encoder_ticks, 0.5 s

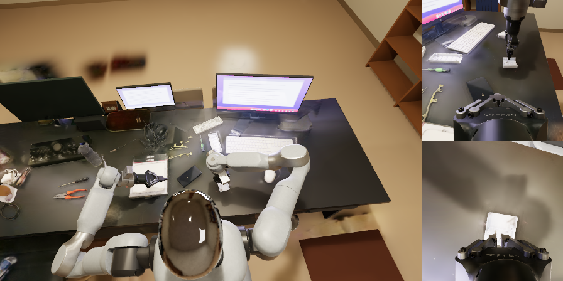R joints 16 57 -79 105 -27 32 -74, 392 -138 38, 3 -13 -99, -29 95 -13, 8. L joints 68 -34 -25 -102 -23 17 71, 402 170 150, 14 -82 -56, -99 -17 0, 0. Camera -104 -43 1278, 54 -4 -84, -10 -99 -2
2227,2693,1145,3238,1746,2415,1210,8,2816,1662,1759,890,1787,2239,2861,0

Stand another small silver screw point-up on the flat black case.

2224,2690,1142,3235,1735,2414,1218,8,2816,1662,1759,890,1787,2239,2861,1
